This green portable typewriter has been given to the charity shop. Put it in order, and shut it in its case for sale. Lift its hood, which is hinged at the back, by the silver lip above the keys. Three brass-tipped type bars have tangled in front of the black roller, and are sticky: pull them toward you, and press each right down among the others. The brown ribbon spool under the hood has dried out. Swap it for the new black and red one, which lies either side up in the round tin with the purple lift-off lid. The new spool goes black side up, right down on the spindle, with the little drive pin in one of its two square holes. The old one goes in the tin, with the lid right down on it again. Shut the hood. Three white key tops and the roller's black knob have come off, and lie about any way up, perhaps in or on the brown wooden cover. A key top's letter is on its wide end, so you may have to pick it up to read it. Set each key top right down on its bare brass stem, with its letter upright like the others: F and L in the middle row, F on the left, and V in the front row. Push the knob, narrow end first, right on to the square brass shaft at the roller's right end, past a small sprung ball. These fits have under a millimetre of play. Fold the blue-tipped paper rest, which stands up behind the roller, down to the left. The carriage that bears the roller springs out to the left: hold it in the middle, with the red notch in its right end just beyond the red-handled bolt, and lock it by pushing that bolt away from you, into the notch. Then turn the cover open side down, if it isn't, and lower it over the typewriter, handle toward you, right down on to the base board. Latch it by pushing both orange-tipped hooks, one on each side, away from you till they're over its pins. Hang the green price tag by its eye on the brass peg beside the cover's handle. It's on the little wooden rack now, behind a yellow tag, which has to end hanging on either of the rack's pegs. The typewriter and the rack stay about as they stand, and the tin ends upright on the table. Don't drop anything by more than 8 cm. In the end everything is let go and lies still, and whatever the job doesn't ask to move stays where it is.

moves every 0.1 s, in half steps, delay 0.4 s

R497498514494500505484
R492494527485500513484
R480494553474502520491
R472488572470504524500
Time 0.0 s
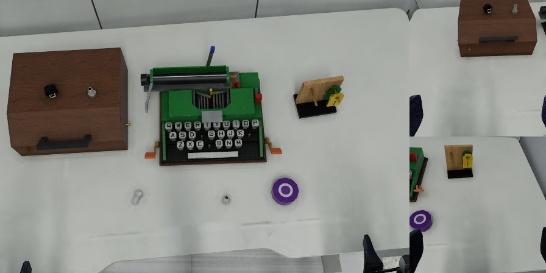C569 R578678283503553585600492502101 L420676270494554584600502505101

R454492591468506521483
R440498599468508519483
R421512602469508514475
R406524599471510512483
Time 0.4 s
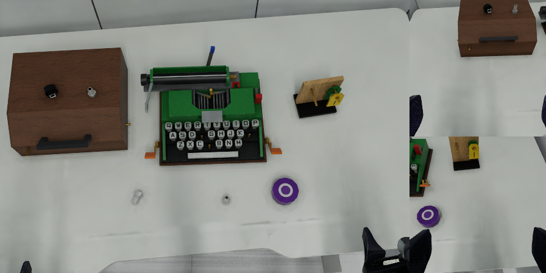C569 R576679287498563577600500503086 L420676270494554584600502505101

R390544591473508508491
R379556582474508504500
R370572566476506500483
R367582553478506498484
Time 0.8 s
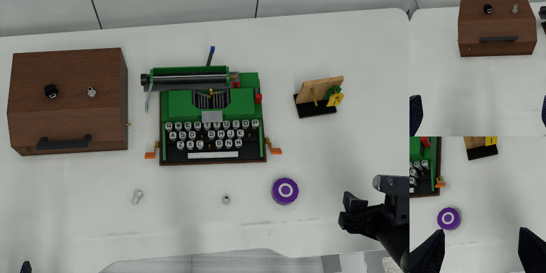C569 R565682301493578562599510499058 L420676270494554584600502505101

R369594533482504495476
R372600520484504495483
R383598506488504495491
R394596497492502495500
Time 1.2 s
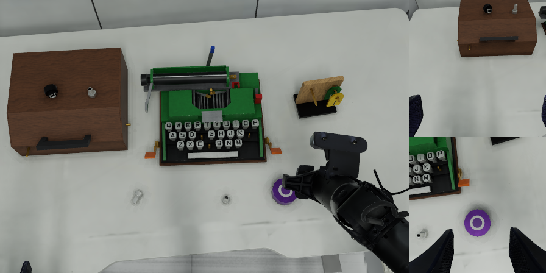C569 R546693313495588547599510493042 L420676270494554584600502505101

R412584491494502496500
R425574488496500496500
R447554490
R460540493500500496500
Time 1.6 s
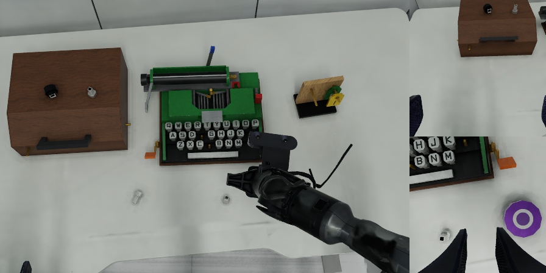C569 R526710314500593537599504490023 L420676270494554584600502505101

R474526496
R480518498
R488510501
R490504503
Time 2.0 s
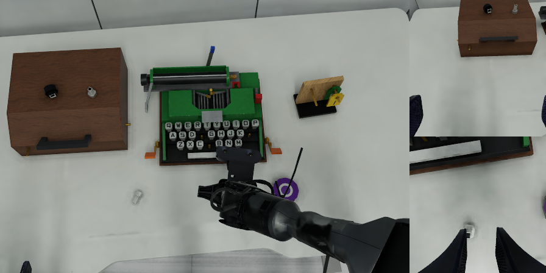C569 R515722312503594534599501490023 L420676270494554584600502505101

R494500505
R494500505
R496502506
R496502506
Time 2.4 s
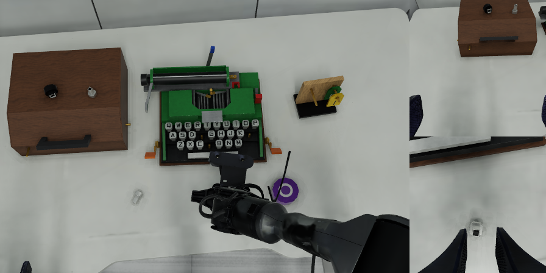C569 R513725310504594534599500489023 L420676270494554584600502505101

R496500504
hold
hold
hold
hold
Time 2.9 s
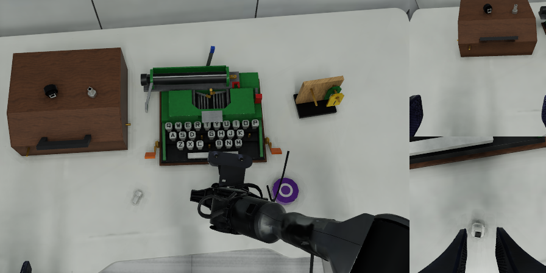C569 R513725311504594534599500489023 L420676270494554584600502505101

hold
R500514500498508500500
R500524500498516502500
R500528500500518502500
R498524500500518502500
R498516500500512502500
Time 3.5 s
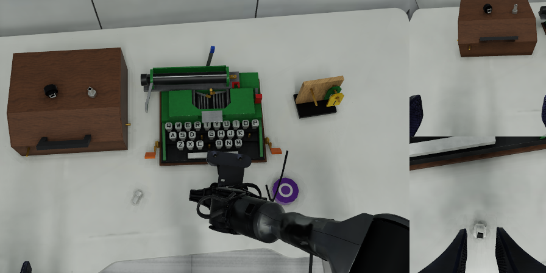C569 R512725311504594535599500489023 L420676270494554584600502505101

R498514500500506502500
R500514500
R500518500
R502520500
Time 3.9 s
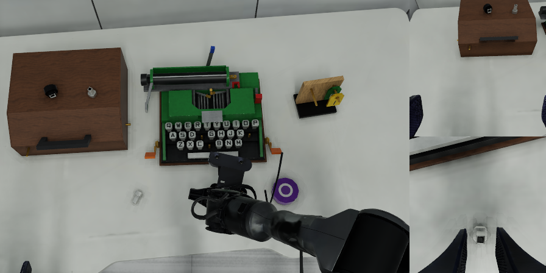C569 R512729311507594534598500480023 L420676270494554584600502505101

R506518498
R508512497
R510508495
R510506495
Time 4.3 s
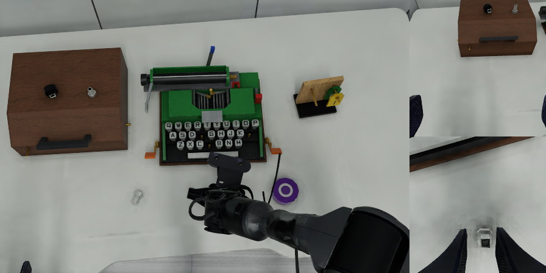C569 R511731312506594534598502479023 L420676270494554584600502505101

R510506495
R508504497
R506502498
hold
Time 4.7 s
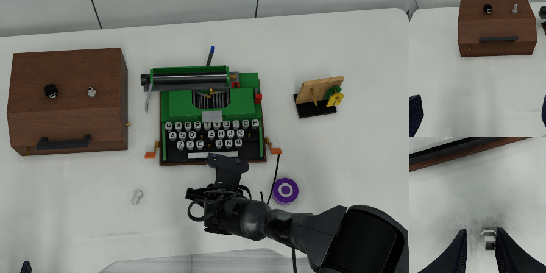C569 R511733312505594534598503479023 L420676270494554584600502505101

hold
R500500500500502500492
R500500500500502500492
R500498500500502500488
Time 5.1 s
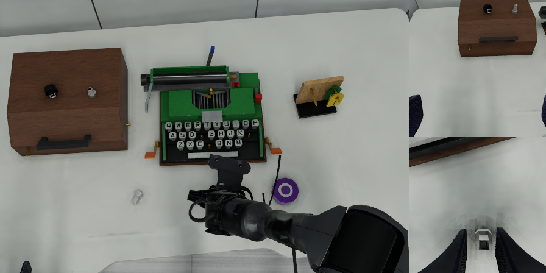C569 R512733311506594534598502479023 L420676270494554584600502505101

R500498500500502500490
R500500500500500500493
R500500500500500500494
R500500500500502500495
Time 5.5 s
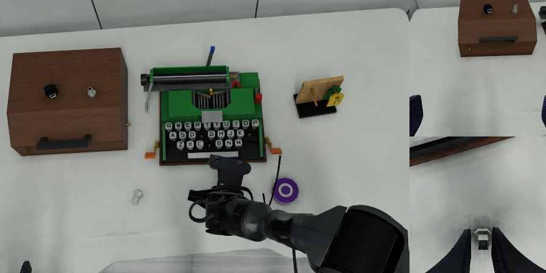C569 R512733311506594534598502479013 L420676270494554584600502505101

R500500500500500500495
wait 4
R500476500 L514494505499502492483
R500452502 L527488508495506482483
R490418505499500516493 L551472518491510465492
R477394510500498530493 L568460524488512453500
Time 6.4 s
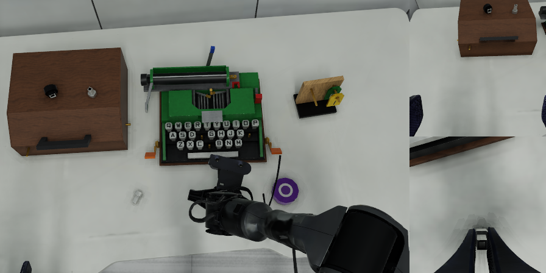C569 R512733311506594534598502478008 L420676270494554584600502505101

R462372517496496548493 L584446531487514441484
R454358520495494560493 L593438536483514434484
R446346522494494568493 L595430542481514432491
R442340519496492570493 L593424546481512432500
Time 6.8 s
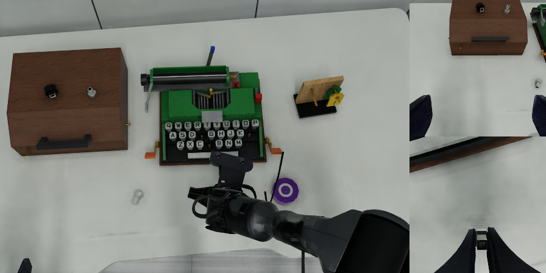C569 R511726311503594533597505478008 L424674271502557582600493503084

R438336521498492572493 L586420549479510432500
R440334521498492572493 L582418551480510430500
R442332519498492574493 L576414556478510430483
R444330518496492572493 L571412560477508432483
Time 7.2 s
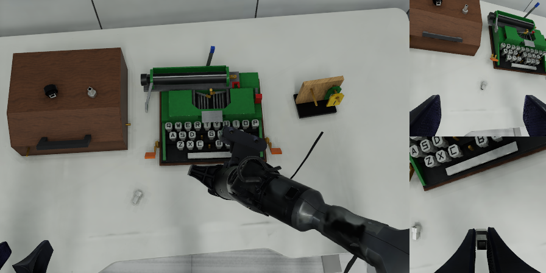C569 R505705313474592528592533477008 L438665277527559576592460498069

R447330516496492572493 L567410564477508432492
R449330514498492572493 L561410567477506432500
R451330512498492572493 L552408576477504432483
R453330512498494572493 L545406582477504432483
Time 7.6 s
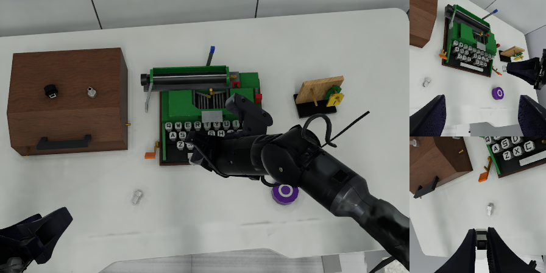C569 R495681317440576524573565476008 L450652286551553567571430501056

R457342513499494566493 L536410579479504436492
R461360513497494560493 L528416577481502440500
R467384511498494550493 L519426566484502449500
R473398508499496542493 L513436559486502455500
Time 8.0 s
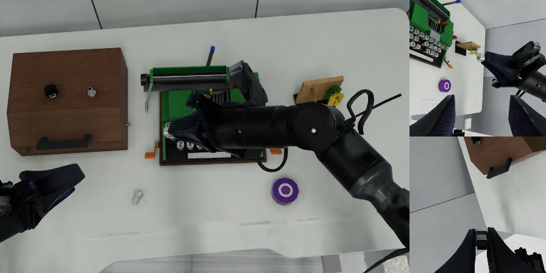C569 R487656320415548519543586475008 L458639297570540559542410511040

R481420507501496532493 L508450547489502465500
R486436503502498526493 L505462537492500473500
R490454501503498518493 L504470522495500482500
R494466502503498512493 L503478516497500486500
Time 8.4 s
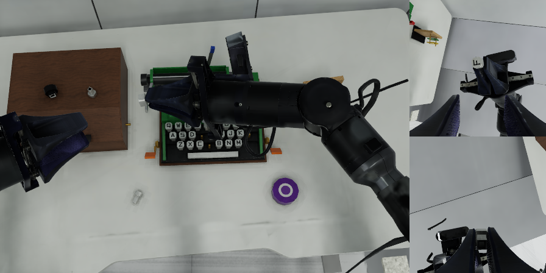C569 R480635323404520517515595472008 L462628310581524554514403522036

R498474502503500508493 L501484512499500490500
R498480500503500506493 L501486508501500492500
R498482498504500504493 L502488506
R500484500504500504493 L502488506
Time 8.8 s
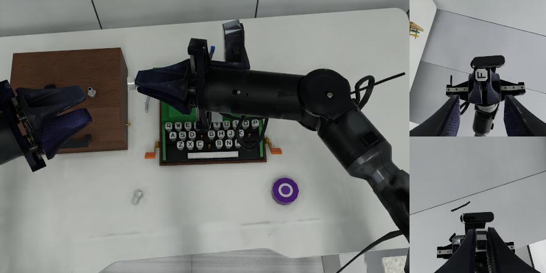C569 R478628324402509517504596471008 L463624315583516553502404527036

R500484500504500504493 L500490506
R500486498 L500490506
R500492500 L500492506
R500496500 L500494504
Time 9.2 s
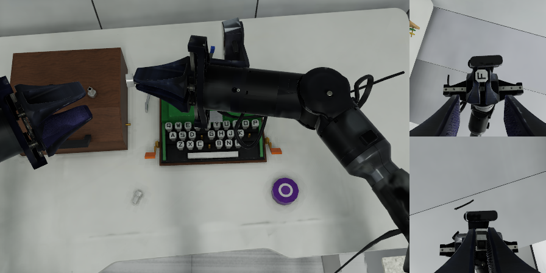C569 R477627324402507517502596470008 L463623316584515552499404528036

R500496500
hold
hold
hold
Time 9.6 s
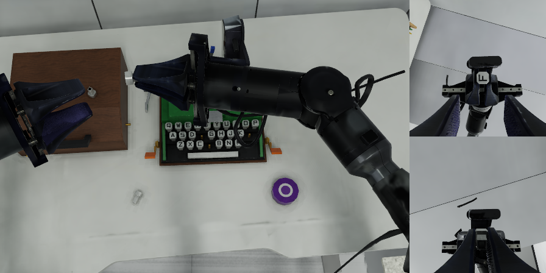C569 R477625324402506517501596472008 L463622316584513553498404527036

hold
R503502488510498499493 L509502491490502495500
R508502479520496498493 L515504483481502490500
R515504461539494495493 L527506470463504483500
R521502445551494492493 L533510459452506476500
R523502434561492491493 L538512447444506473500
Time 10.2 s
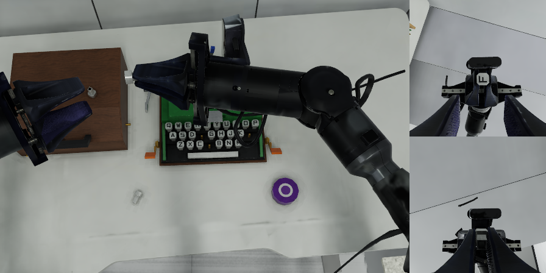C569 R477625324402505517500596473008 L463622316584513553497404527036

R524502430563490491493 L541516443442506471500
R524504432563490491493 L541516443440506471500
R523506434563490491493 L539518445440506471500
R521506440557490491493 L534514453446506474500
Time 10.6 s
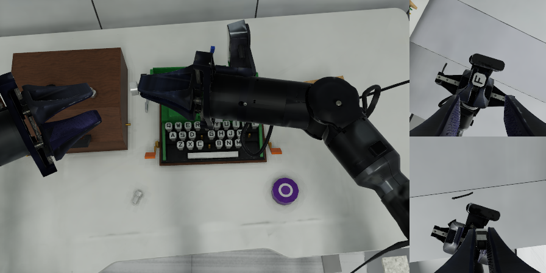C569 R480625319401505516504600493008 L467622313586513549488411545036

R519506445549492492493 L530512456454504476500
R514506457537494493493 L523508466465504481500
R511508467529494494493 L516506471473502486500
R508510477518496495493 L512506479481502490500
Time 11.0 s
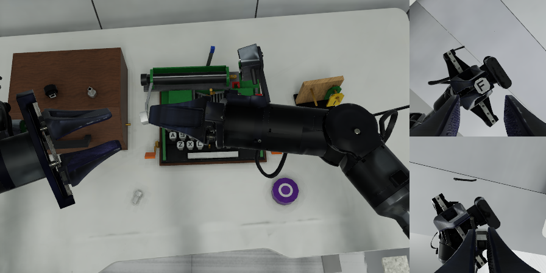C569 R484625310401505513508596528008 L473624305590513542478432570036

R505510482512496495493 L507506483485502493500
R503508486506498497493 L505506486490502497500
R503508488 L503504486494502498500
R503508490 L503504488
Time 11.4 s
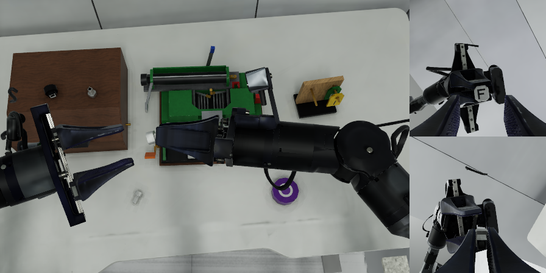C569 R486624304401504511509588547008 L477625301592511538473448581036

R503508492 L503504488
R501508492 L503506488
R500506494 L503504490
R500504498 L500502494
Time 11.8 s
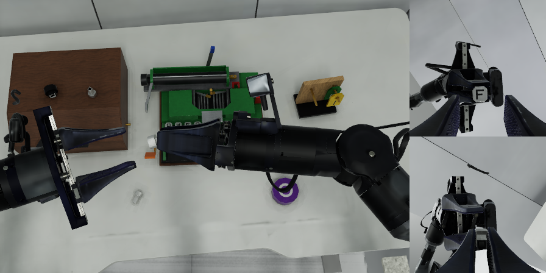C569 R486624303401505511509586550008 L477625301592511538472451583036

hold
hold
hold
L512502503
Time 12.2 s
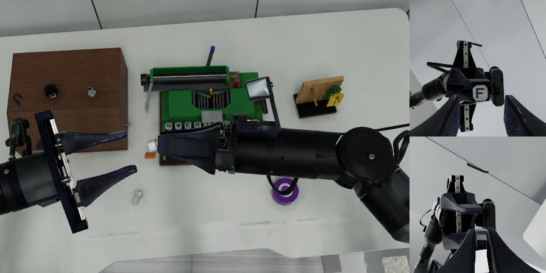C569 R486625302401505510510586550008 L478626300592511537472452583036

L520502506
L523502510498498502500
L521504514
L515506515
L515504517
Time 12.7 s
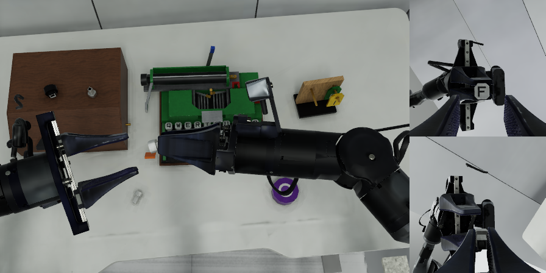C569 R486626302401506510510586551008 L479626299593511536473452584036

L515502517
L517502517
L515502517
L509502515
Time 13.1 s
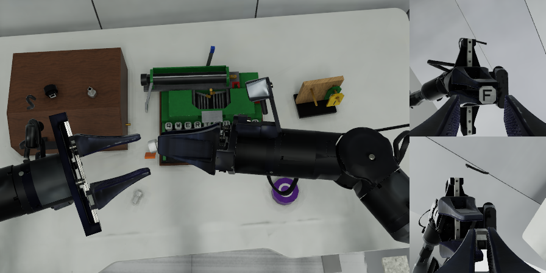C569 R486626302401506510510586551008 L482626299592511536472454584036

L505502514
L503500512502500502492
L503500510502500502492
L501498510502500502485
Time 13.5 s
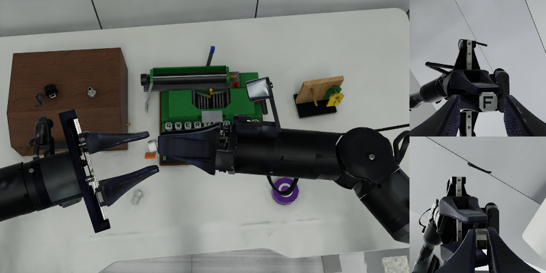C569 R486626302401506510510586551008 L484626300592511536472454584036

L501498508502500502485
L502500506502500502486
L500502504502500502489
L500502502502500502490
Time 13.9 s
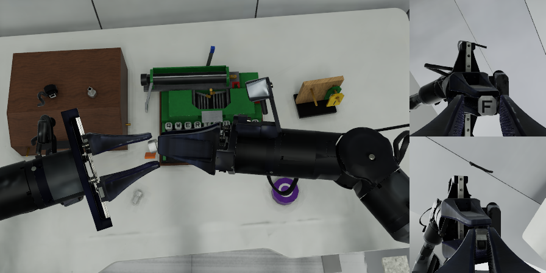C569 R486626302401506510510586551008 L485627301592511537472455585026

L500502502502500502491
L500502502502500502494
hold
hold
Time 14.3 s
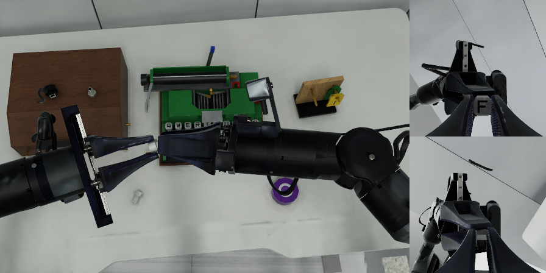C569 R486625302401506510510586551008 L485626301592511537472454584014

hold
hold
hold
R500500498500498500514
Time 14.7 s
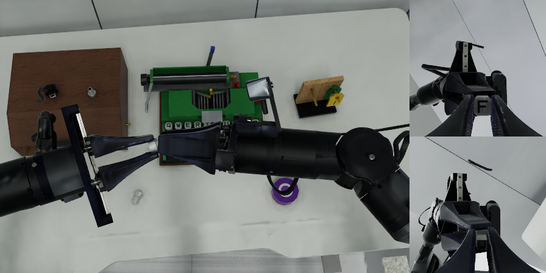C569 R486625302401506510510586551008 L485626302592512537472454584014

R500500498500498500514
R500500498500498500511
hold
L500496498
L500496498
L500496498
L500496498
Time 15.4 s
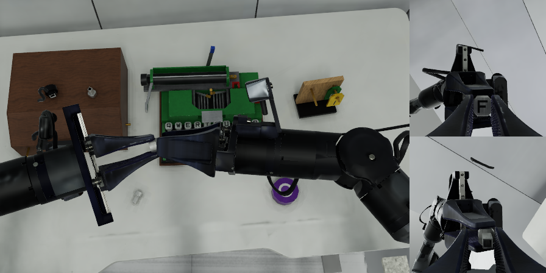C569 R486626301401506509510586551020 L485627302592513537473452584014

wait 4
R518498501 L484502495
R536496501 L471506492502502502490
R544496500 L476526500505506510490
R543496493 L492544503508514521490
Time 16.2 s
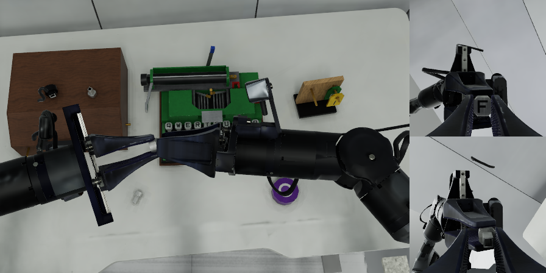C569 R486626301401506509510586551020 L485627302592513537473453584014

R531500492 L506572521515520535490
R523502494 L515596535520524548490
R512504495 L518610546525526556490
R506506497 L520616548529530561490
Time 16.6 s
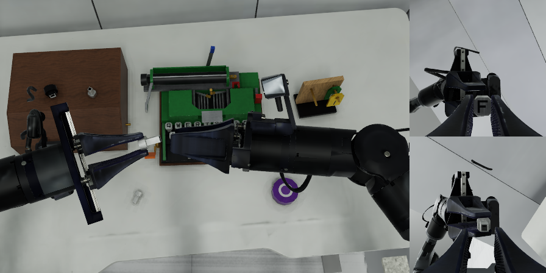C569 R491624302401505509509585552020 L481627302592513537473451583014

R504506498 L520618548529532563490
R504504498 L520620550529532563490
R504504498 L518620552531532563490
R502504496 L518618554531532563490
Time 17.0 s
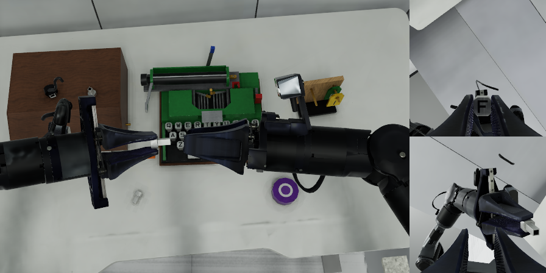C569 R494624302401505509509585552020 L484641308590532529496440580014

R502504498 L515616557533530563490
L515616559533530563490
L515616561533530563490
L515614563533530563490
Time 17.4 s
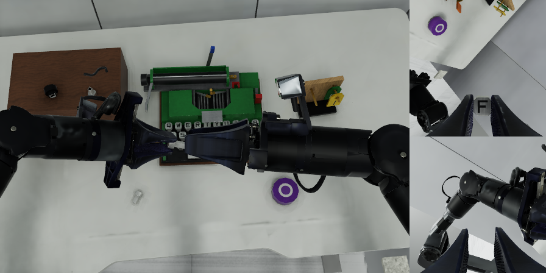C569 R494624302401505509509585551020 L488660316580558518532434569014

L515612563533530563490
L513610565533530561490
L513608565533528561490
L513608565533528561490
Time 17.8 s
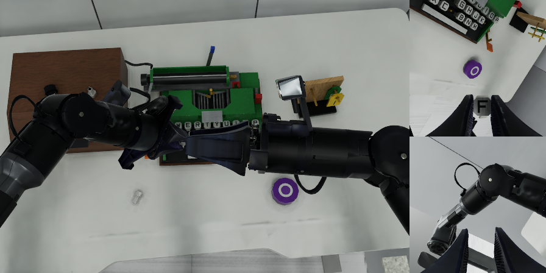C569 R495625302401505509509586551020 L492679324559579517563442551014

L513600563531528559490
L513594561530526555490
L510578553526522546490
L508566547525520542490
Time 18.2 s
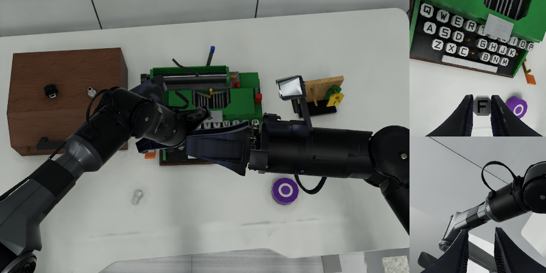C569 R495625302401505509509586551020 L495698333534592521587461529014

L507546539519516532490
L506532531516512523490
L500520520511508517490
L497512514507506513490
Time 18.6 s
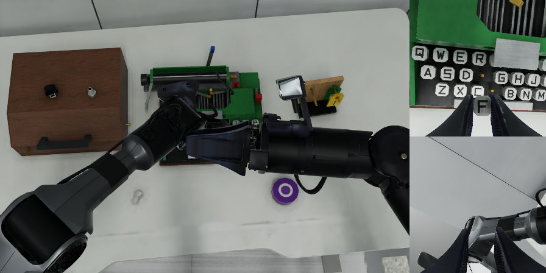C569 R495625302401505509509586551020 L497714341510595530598486512014

L497504510505504508490
L495500508503502506490
L496500506503502506490
L494500503
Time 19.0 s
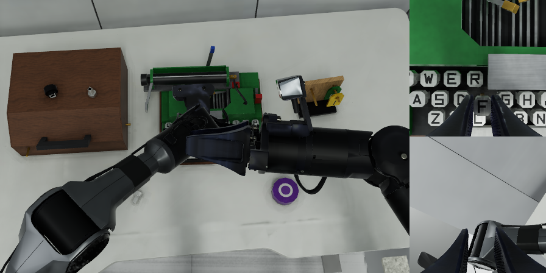C569 R495625302401505509509586551020 L499721344502593537600496505014

L494500503
L494500502
L494500502
hold
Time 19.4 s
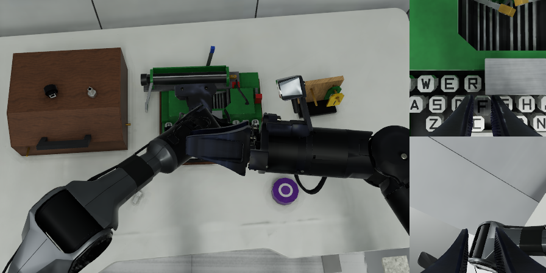C569 R495625302401505509509586551020 L499721345501593538600497504014

hold
hold
hold
hold
